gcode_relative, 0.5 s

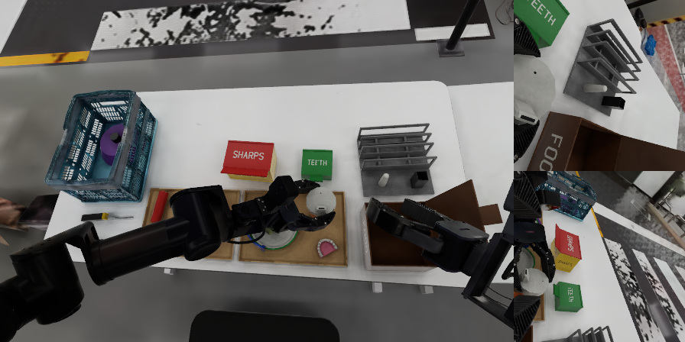R 329 -335 288, 65 57 -50, 18 -75 -63, 84. L 403 -240 83, 34 -76 -55, -91 -42 1, 72. Camera 143 -205 858, 41 16 -90, 4 -99 -16

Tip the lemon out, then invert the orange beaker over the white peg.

T1 G91 G1 X8.1 Y39.8 Z3.3 A9.5 B-1.3 C1.9 S84.3
T2 G91 G1 X-2.4 Y32.7 Z51.0 A-10.0 B3.4 C2.9 S54.8
